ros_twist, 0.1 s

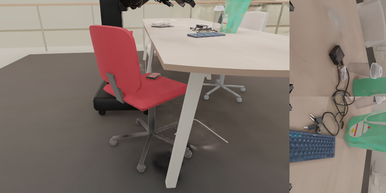R 354 -423 200, 74 33 -59, 40 -92 -2, 107. L 360 431 204, 75 -31 -58, -39 -92 -1, 107. Camera 17 -1898 202, 1 91 -41, 100 -2 -1

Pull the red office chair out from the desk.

right_twist: {linear: {x: -0.165, y: -0.115, z: -0.005}, angular: {x: -0.73, y: 0.27, z: 0.32}}
right_gripper: {position: 0.107}
left_twist: {linear: {x: 0.000, y: 0.000, z: 0.000}, angular: {x: 0.00, y: 0.00, z: 0.00}}
left_gripper: {position: 0.107}
